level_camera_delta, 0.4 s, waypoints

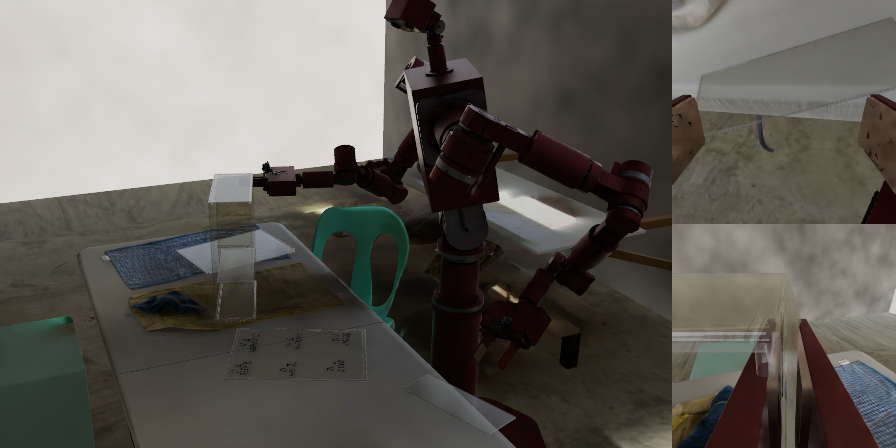R -252 648 2107, -100 1 -8, -8 0 100, 3. L 336 877 1546, -59 56 -59, -56 24 79, 69. Base. Head 22 60. Camera 951, 0 34 94, 100 0 0

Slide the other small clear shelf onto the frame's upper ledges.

R500500500500500500497 L512516483458527487492 B500500500
